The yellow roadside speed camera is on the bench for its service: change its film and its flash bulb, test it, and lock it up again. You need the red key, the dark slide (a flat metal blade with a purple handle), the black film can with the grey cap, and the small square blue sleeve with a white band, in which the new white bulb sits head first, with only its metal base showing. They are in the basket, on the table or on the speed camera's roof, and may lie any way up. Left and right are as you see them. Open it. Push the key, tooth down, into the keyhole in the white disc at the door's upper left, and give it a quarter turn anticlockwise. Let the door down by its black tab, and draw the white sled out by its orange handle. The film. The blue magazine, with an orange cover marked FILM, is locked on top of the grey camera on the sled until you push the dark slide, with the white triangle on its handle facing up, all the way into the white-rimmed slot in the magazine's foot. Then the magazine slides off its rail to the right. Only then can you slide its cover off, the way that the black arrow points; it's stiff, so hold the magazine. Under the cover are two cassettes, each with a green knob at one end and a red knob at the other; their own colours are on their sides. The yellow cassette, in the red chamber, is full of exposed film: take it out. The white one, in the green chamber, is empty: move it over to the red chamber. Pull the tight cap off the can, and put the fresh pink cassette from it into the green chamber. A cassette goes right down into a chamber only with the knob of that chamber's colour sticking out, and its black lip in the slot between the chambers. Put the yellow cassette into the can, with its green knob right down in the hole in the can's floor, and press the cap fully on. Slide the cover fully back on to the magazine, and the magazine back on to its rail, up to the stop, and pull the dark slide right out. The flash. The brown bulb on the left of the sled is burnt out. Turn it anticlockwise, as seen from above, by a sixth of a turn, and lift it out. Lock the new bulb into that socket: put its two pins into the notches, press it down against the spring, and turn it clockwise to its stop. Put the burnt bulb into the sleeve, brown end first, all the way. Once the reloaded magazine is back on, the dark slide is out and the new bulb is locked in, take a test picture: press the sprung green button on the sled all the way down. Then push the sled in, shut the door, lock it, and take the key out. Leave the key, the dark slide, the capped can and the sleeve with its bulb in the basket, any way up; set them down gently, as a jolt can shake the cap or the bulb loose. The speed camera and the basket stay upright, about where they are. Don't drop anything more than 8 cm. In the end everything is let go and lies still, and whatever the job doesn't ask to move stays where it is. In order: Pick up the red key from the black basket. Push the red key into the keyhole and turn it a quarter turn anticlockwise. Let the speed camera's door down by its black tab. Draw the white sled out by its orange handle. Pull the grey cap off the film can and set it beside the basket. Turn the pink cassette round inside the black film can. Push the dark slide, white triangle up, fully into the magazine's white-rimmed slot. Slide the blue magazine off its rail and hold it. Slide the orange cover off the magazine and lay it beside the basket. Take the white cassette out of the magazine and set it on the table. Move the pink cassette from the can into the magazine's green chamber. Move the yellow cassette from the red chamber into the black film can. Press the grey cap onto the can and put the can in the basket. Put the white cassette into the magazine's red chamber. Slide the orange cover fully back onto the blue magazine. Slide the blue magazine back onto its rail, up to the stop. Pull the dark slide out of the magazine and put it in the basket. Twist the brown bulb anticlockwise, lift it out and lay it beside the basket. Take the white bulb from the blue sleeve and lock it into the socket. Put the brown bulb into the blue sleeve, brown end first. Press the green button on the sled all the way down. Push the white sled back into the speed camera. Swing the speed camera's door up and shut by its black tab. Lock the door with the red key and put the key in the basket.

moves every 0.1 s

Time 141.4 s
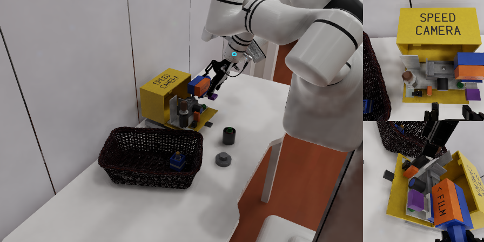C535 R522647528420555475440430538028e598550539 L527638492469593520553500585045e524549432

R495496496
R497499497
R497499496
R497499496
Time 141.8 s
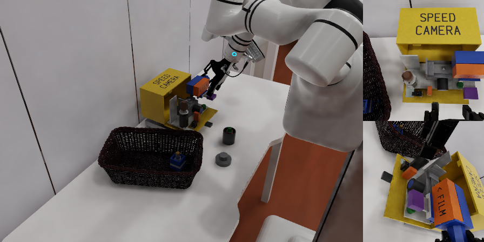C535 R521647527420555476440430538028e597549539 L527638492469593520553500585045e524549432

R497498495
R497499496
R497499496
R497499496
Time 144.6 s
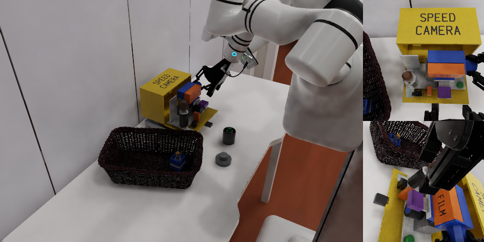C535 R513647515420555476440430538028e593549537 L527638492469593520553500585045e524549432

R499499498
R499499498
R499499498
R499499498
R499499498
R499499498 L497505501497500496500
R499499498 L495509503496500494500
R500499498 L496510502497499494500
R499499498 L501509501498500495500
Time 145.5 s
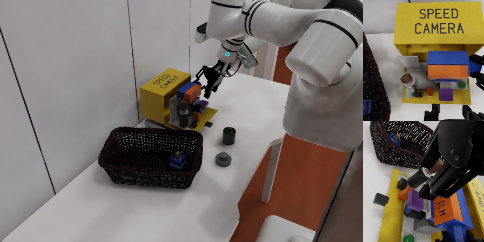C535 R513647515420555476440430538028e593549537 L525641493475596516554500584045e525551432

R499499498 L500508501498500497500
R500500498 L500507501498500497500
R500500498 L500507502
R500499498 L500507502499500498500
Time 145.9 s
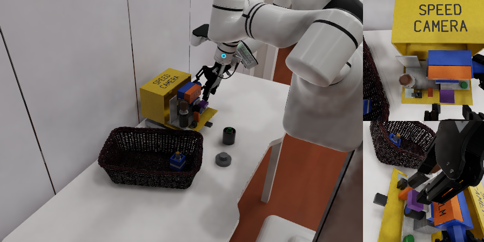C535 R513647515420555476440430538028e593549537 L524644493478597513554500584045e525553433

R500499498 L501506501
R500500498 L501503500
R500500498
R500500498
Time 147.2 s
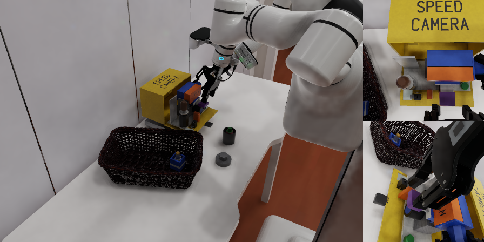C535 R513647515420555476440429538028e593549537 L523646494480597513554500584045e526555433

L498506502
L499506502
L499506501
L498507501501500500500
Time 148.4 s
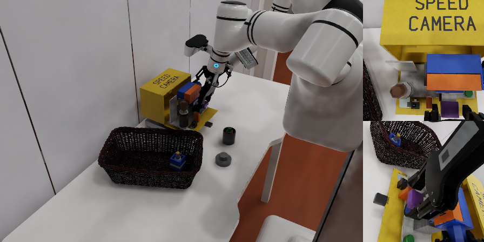C535 R513647515420555476440429538028e593549537 L520653496481597514554499584045e528559434

L500506501
L499504500500500500460
L499502500500500500460
L499500500500500500469e501495502
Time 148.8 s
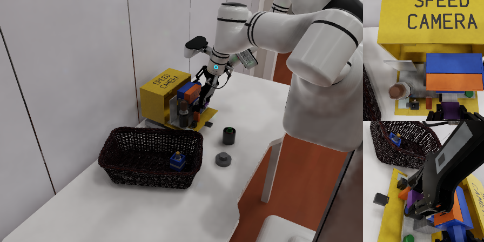C535 R513647515420555476440429538028e593549537 L520654496481597514554499584030e529560434

L499500500500500500471e501495502
L499500500500499500471
L500500500500500500471
hold
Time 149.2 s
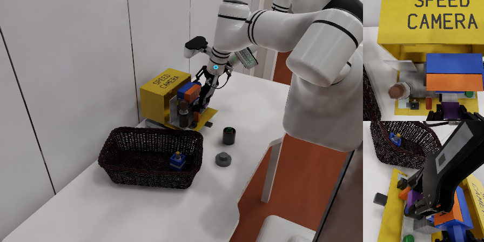C535 R513647515420555476440429537028e593549537 L520654496481597514554498584030e529559434

hold
hold
L505500497
L509500494
L517500489
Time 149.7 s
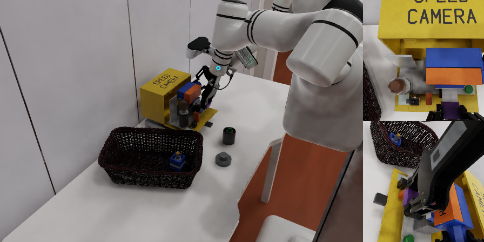C535 R513647515420555476440429537028e593549537 L523654495481597514554498584030e527558433

L521500486
L523499483
L523499482
L513498475500507502490
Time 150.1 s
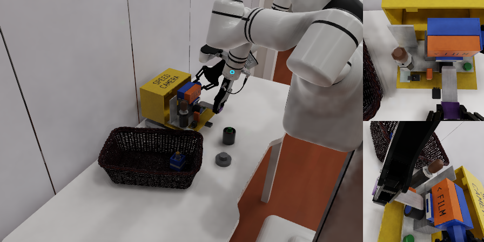C535 R513647515420555476440429537028e593549537 L533654487481597514556498583030e524556431

L505498468500512504490
L499497469500510504490
L500498469500509502490
L500499467500509501490
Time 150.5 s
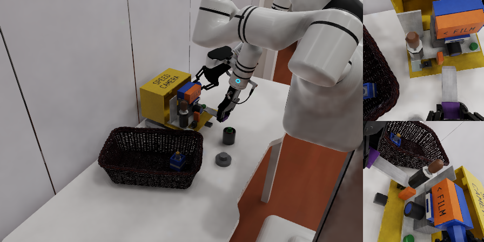C535 R513647515420555476440429537028e593549537 L535654475480596517567501574030e517554427

L500500466500508500490
L500501467501507499490
L500503466500505497490
L500504467500504497490e481506474
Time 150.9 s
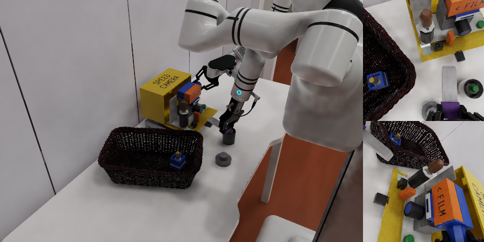C535 R513647515420555476440429537028e593549537 L536655459484597519575499566030e509553417

L498506468500504497490e482509472
L497510465499504497490
L496511467498504497490
L494513469498505497490
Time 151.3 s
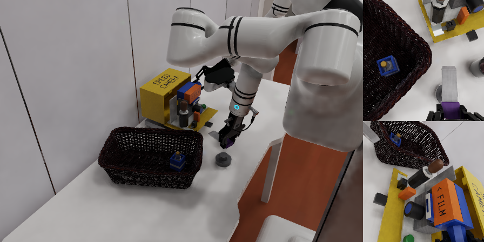C535 R513647515420555476440429537028e593549537 L536659447489598518579497561030e503556408

L492515470499505498490
L491516470499504499490
L491518473499505500490
L489519474499506501490
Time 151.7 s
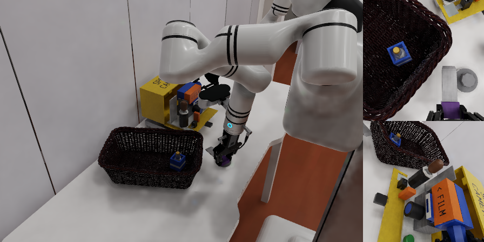C535 R513647515420555476440429537028e593549537 L532667434492598517584498554030e499559396

L491517477499505501490
L494511485499503500490
L496512491499502500490
L495514493
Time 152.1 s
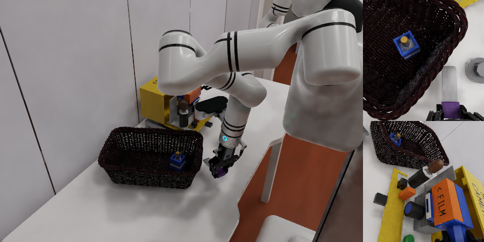C535 R513647515420555476440429537028e593549537 L529672428492598516587499550030e498562390

L498514493500502500490
L500511495
L499508497
L499507497499501500490
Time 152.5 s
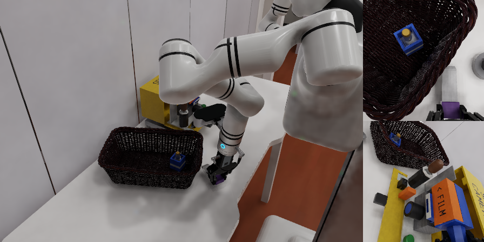C535 R513647515420555476440429537028e593549537 L528677426492598516587499549030e499565388

L500506498
L502507500
L502507500
L501507500
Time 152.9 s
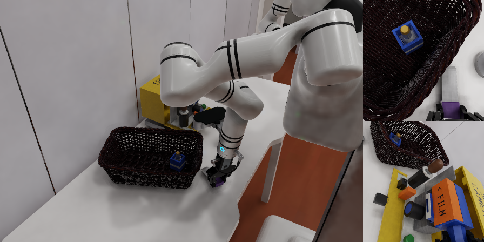C535 R513647515420555476440429537028e593549537 L528679426492598516588500548030e499566388

L501504499500500500515
L501501500500500500515
L501500499500500500514
hold
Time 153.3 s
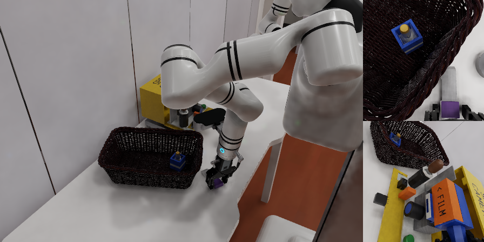C535 R513647515420555476440429537028e593549537 L528680426491598516588500548044e499567388

hold
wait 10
R500500498499500500515
R500500498499500500515
R500500499500500500513
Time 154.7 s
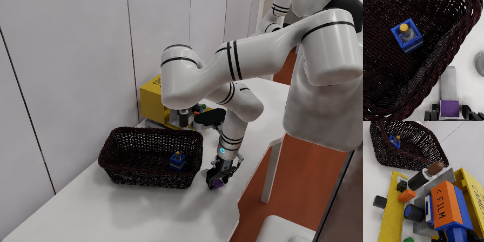C535 R513646514420554475440429538040e593549537 L528680425492598516588500548044e499567388

R501501502
R501501502
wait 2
R511494507 L501491498
R521488512 L503483496
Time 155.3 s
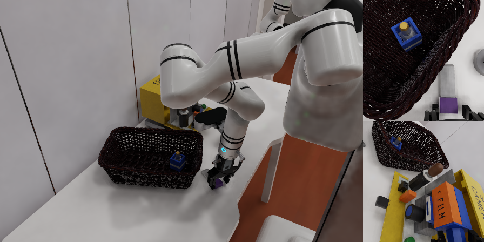C535 R516645515420555475440429538042e594548537 L529678425492598516588499548044e499566388

R526487517496502499500 L503474493
R525487517492504497500 L504470488
R518490511488504495500 L496478500500501500500
R510493504485505495500 L489488514499501500500
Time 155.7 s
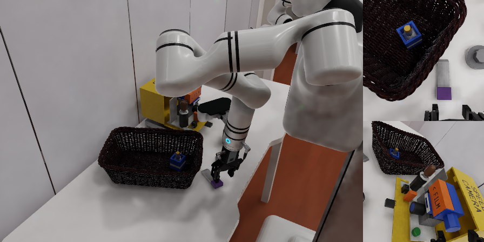C535 R524641519422555471439440552042e598543539 L530669423493599515588499548044e498559387

R506494500485504495500 L487502519
R508495499485505494500 L491513516
R507494498485505494500 L497511508
R507493498484505494500 L502503504
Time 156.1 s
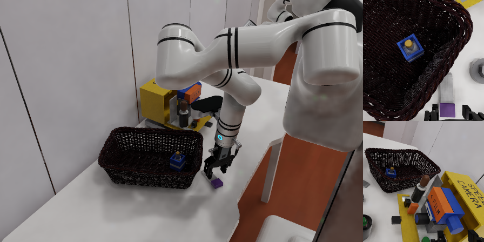C535 R527638517424554463439461569042e597542539 L527671428492599515588500548044e498558390

R507493498485504494500
R507494497485504493500
R507494495484504493500
R507494495484503493500
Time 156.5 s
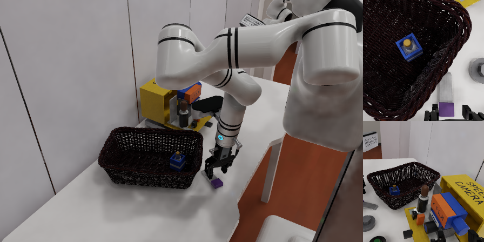C535 R530636516427552456441483579042e597542538 L527671428493599515588499548044e498558391

R508495494484503493500
R508495494485503493500
R509495493484504492500
R509494493484504492500
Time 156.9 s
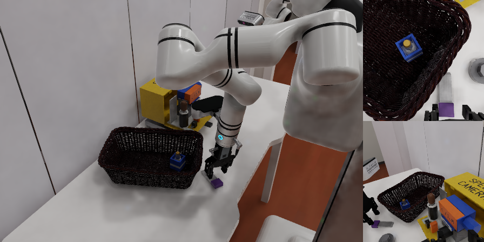C535 R533633512430548447446513583042e596544538 L527671428493599515588499547044e498558391

R509494492484503493500
R509494493484503493500
R509495492484503492500
R509495491484502493500
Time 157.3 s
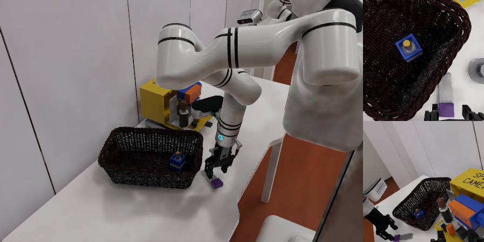C535 R537630509433541439452539579042e596547538 L527671428493599515588499547044e498558391

R509494491483502493500
R510495491483503492500
R509495491483503493500
R509495492483503493500
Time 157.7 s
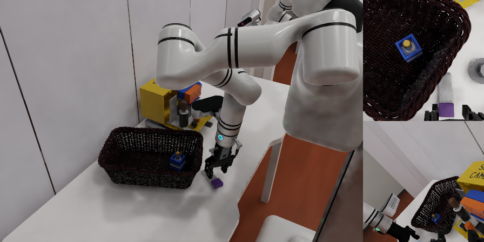C535 R540627505434532432461563567042e597553538 L527671428493599515588499547044e498558391

R509494492484503492500
R508494492484504492500
R508494492483504493500
R509495492483504493500
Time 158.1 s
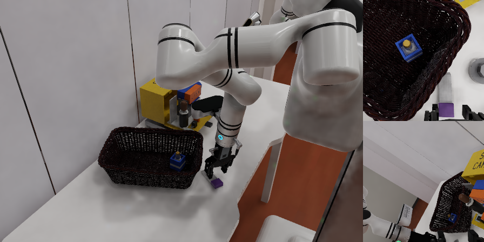C535 R544624501434523428473582551042e599558538 L527671428493599515588499547044e498558391

R508494492484504493500
R507494493484504493500
R507494493483504492500
R508494493483503493500
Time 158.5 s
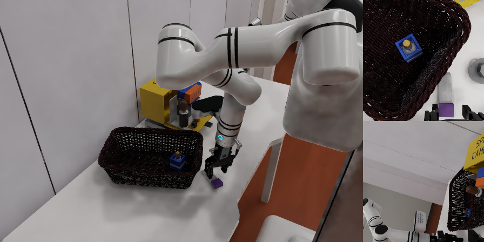C535 R547621497432513427485594530042e601563538 L527671428493599515588499547044e498558391

R505496496490502496500
R504497497492502496500
R504496496490503495500
R505497496490503496500
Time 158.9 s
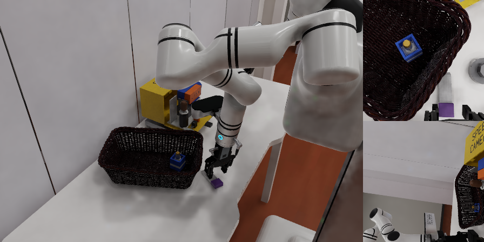C535 R549620495431507428492598517042e602565537 L527671428493599515588499547044e498558391

R503499498494502497500
R502499498494502497500
R503497497492502496500
R504497497491502496500
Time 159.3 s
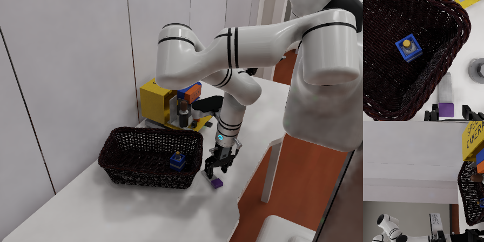C535 R550619494429502429498600506042e603567537 L527671428493599515588499547044e498558391

R504497498492502497500
R503499499496501498500
R501501500
hold
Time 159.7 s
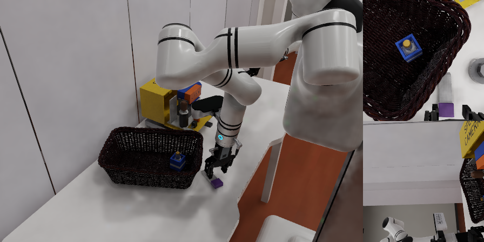C535 R551618493429500430500600500042e604568537 L527671428493599515588499547044e498559391

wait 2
L499503501
L498505502499500500500
L498505502
L499505502
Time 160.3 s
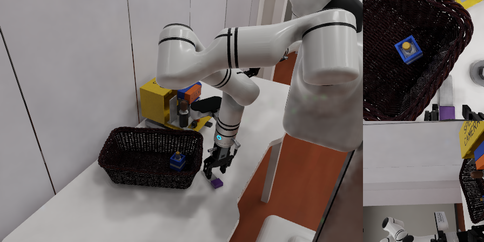C535 R551618493429500430500600501042e604568537 L526673429492599514588500548044e498559392

L499506502
L499506501
L500506501
L499506501
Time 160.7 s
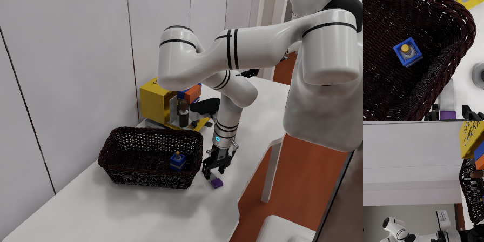C535 R551618493429500430500600501042e604568537 L525675430492599514588500547044e499560393

L500506501
L500506500
L500507500
L499506501
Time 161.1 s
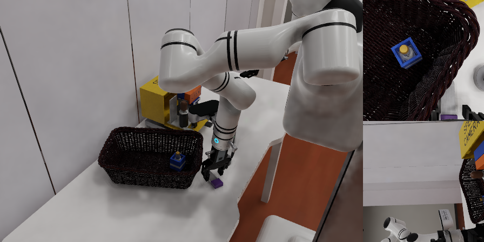C535 R551618493429500430500600501042e604568537 L525677431492599514588500547044e499562393

L499506501
L500507501
L500506500
L501506500
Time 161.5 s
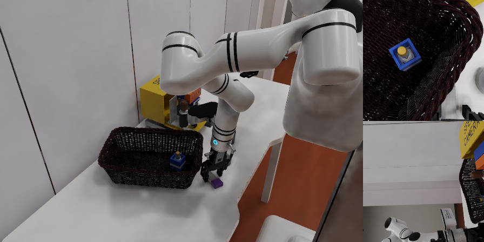C535 R551618493429500430500600501042e604568537 L525680432492599514588500548044e500563394

L500506499
L500504499499500499460
L500502499499500500460
L500500499500500500469
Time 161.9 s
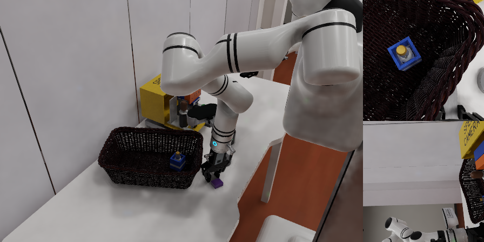C535 R551618493429500430500600501042e604568537 L525681432493599514588500548026e500564395

L500500499500500500476
L500500499500500500476
L499500499500500500476
hold
hold
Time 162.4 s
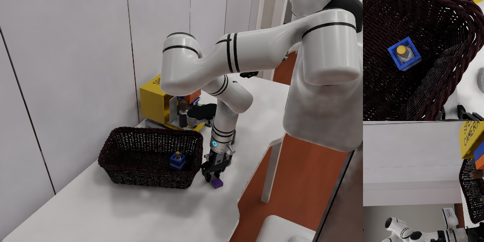C535 R551618493429500430500600501042e603569536 L524681432493599514588500548026e500563394

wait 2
R489508494 L501488500
R478516488 L501476501501499499490
R480513488 L498478503
R479511486 L498480505505497495490
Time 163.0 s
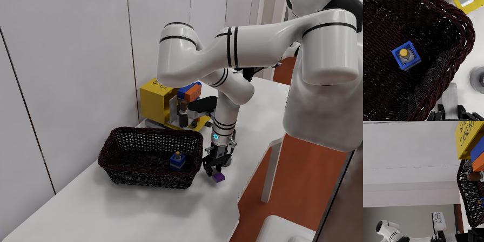C535 R544624490428501430501600501042e601573534 L526673433496599516588496548026e498558392

R475512483 L504477508510496489490
R483506487 L503476509513494488490
R494501495 L503477509513493488490
R499499499 L503478510513494487490
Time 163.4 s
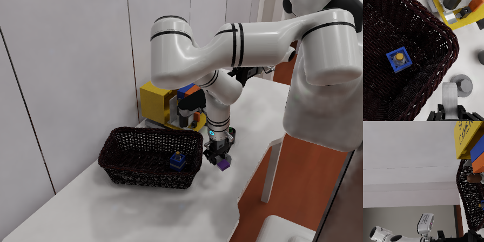C535 R539626486429501430500600501042e598575532 L528665436509595531583476550026e496551379

L503478511513494487490
L501479511512493488490
L502479512512493487490
L500479515513493487490
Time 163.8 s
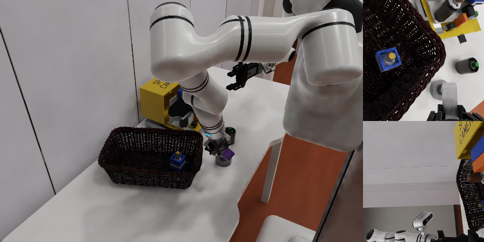C535 R539626486429501430500600501042e598575532 L531657439524585548572452550026e497544371

L499478519514494488490
L501479519514494488490
L501481518514494488490e500511492
L502484518513494487490
